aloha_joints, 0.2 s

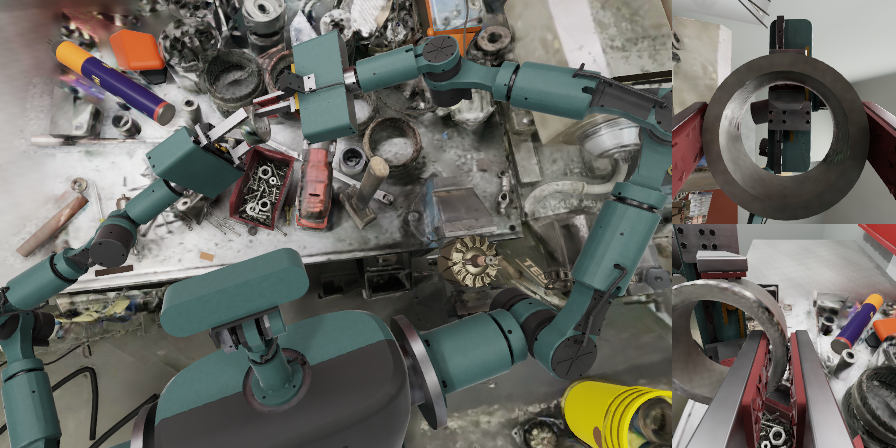R joints 69 56 136 92 23 32 -103, 694 -95 316, 19 90 -38, 98 -20 1, 8. L joints -24 79 -16 -95 -123 -5 -50, 674 -67 305, 23 -93 30, 8 33 94, 62. Base. Head 0 50. Camera 362 -73 932, 18 -11 -98, -32 -95 5
[-0.411, 1.376, -0.287, -1.664, -2.142, -0.089, -0.868, 0.72, 1.201, 0.977, 2.372, 1.601, 0.400, 0.567, -1.795, 0.09, 0.000, 0.000, 0.000, 0.001, 0.879]

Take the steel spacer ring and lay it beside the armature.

[-0.411, 1.376, -0.286, -1.663, -2.142, -0.087, -0.870, 0.24, 1.201, 0.977, 2.373, 1.601, 0.401, 0.567, -1.795, 0.29, 0.000, 0.000, 0.000, 0.000, 0.881]
